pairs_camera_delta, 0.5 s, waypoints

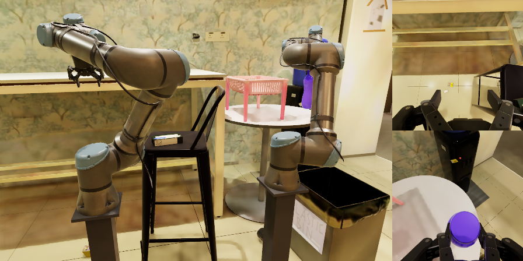R 775 -388 1685, 25 65 72, 91 10 -41, 49. L -508 -211 1187, -8 71 70, 98 -7 18, 87. Camera 1160, -1 -96 -28

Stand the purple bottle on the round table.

R: position x=+9 y=+16 z=+78 rotation rx=+0.0 ry=+2.5 rz=+0.7 grip=-41
